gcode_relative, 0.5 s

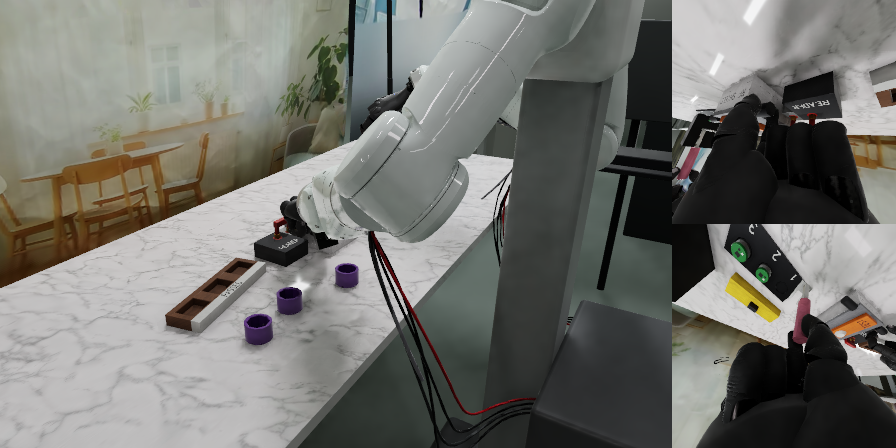R 412 -168 184, 10 38 -92, -100 5 -8, 16, tips 8 -122 197, 5 -152 195, -9 -122 125, 3 -126 100, 12 -121 79. L 406 84 56, -3 -64 -76, 100 -4 0, 19, tips -17 127 216, -15 152 196, -22 125 120, -8 126 111, 4 126 102. Camera -162 904 496, 50 -77 -39, -84 -54 -1

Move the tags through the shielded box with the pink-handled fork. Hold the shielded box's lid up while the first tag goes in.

T1 G91 G1 X0.0 Y0.0 Z0.0 A0.0 B0.0 C0.0 S0.6
T2 G91 G1 X-0.3 Y-0.5 Z6.1 A-0.2 B-0.2 C-0.1 S34.0
T2 M100 (thumb) -5.5 -6.0 2.2
T2 M100 (index) -3.7 5.8 3.3
